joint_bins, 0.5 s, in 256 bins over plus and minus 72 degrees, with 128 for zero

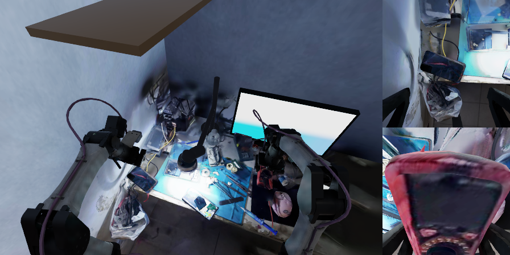R joints 0 108 87 -69 0 14, 352 -305 128, 0 0 -100, -24 -97 0, 64. L joints -4 86 83 -63 5 11, 343 275 240, 39 -11 -91, -26 -96 0, 90. Camera -95 20 879, 69 2 -72, 2 -100 -1

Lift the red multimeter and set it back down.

127 134 111 151 128 127 120 128 128 128 128 128 128 255
